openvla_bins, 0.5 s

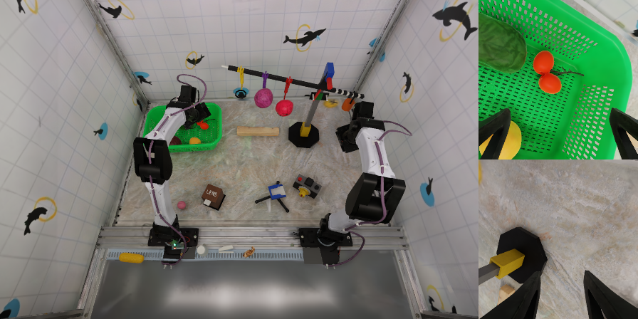R 426 -73 921, 15 10 98, 30 95 -14, 37. L -190 -197 1057, 10 -6 99, 86 -50 -12, 87. Camera 945, -4 -50 -87

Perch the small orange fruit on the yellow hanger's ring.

128 128 128 128 128 128 96 128 129 128 128 127 128 232
